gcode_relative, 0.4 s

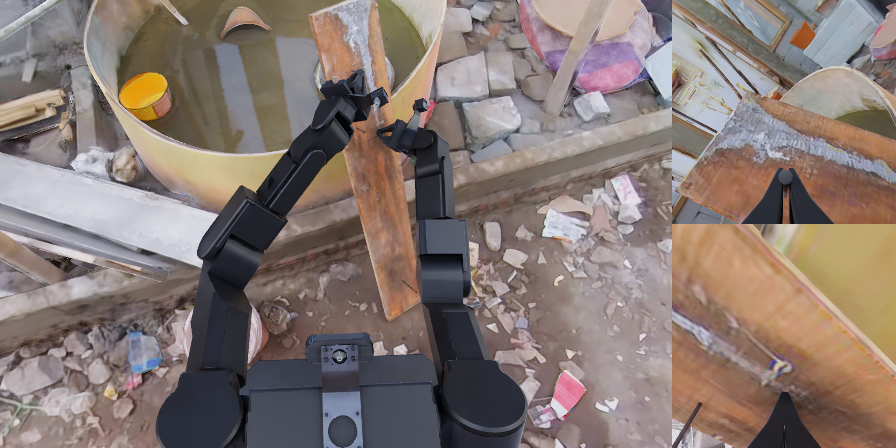R 702 -126 629, 60 64 -48, 7 -64 -77, 0. L 688 -61 859, 92 -40 -3, -25 -51 -82, 3. Camera -8 3 1603, 42 0 -91, -3 -100 -1

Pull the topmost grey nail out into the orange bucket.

T1 G91 G1 X0.0 Y-0.8 Z-0.2
T2 G91 G1 X-42.8 Y6.4 Z-12.5 A0.2 B0.8 C1.0 S0.0
